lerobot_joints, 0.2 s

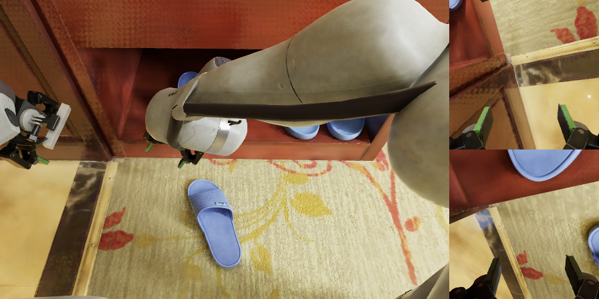R joints 36 18 11 -125 48 160 21, 427 175 126, 6 49 -87, -29 -82 -49, 87. L joints 0 -35 19 -158 0 137 124, 391 397 251, 25 -13 -96, -92 28 -27, 87. Camera -46 47 801, 58 -4 -81, -6 -100 0
{"right_j1.pos": 36.3, "right_j2.pos": 18.3, "right_j3.pos": 11.2, "right_j4.pos": -124.8, "right_j5.pos": 48.1, "right_j6.pos": 160.3, "right_j7.pos": 21.1, "right_grip.pos": 99, "left_j1.pos": -0.2, "left_j2.pos": -34.6, "left_j3.pos": 18.9, "left_j4.pos": -157.7, "left_j5.pos": 0.3, "left_j6.pos": 136.5, "left_j7.pos": 124.3, "left_grip.pos": 99}

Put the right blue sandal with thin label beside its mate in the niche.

{"right_j1.pos": 35.1, "right_j2.pos": 21.2, "right_j3.pos": 12.1, "right_j4.pos": -122.6, "right_j5.pos": 39.9, "right_j6.pos": 151.3, "right_j7.pos": 8.4, "right_grip.pos": 100, "left_j1.pos": -0.2, "left_j2.pos": -34.6, "left_j3.pos": 18.8, "left_j4.pos": -157.7, "left_j5.pos": 0.3, "left_j6.pos": 136.5, "left_j7.pos": 124.3, "left_grip.pos": 100}
